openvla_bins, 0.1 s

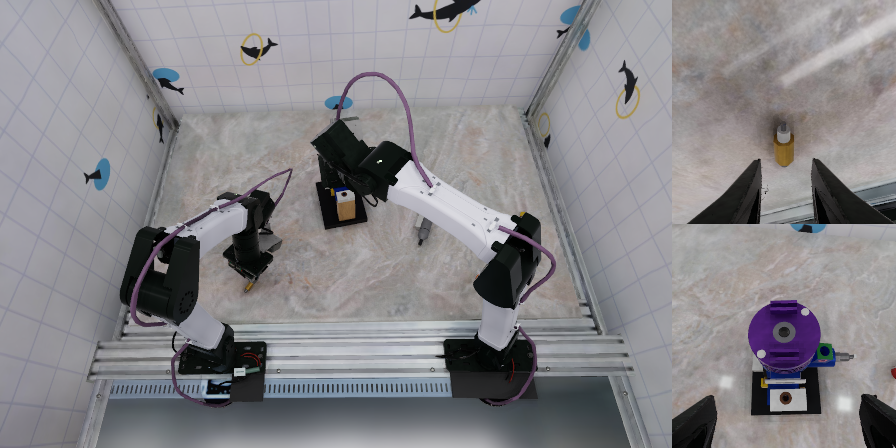R 21 -131 851, -11 -27 96, 98 -16 7, 75. L -213 130 975, -9 66 75, 85 44 -28, 26. Camera 945, -4 -49 -87

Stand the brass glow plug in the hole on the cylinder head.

128 128 128 128 128 128 204 128 129 129 128 128 128 73
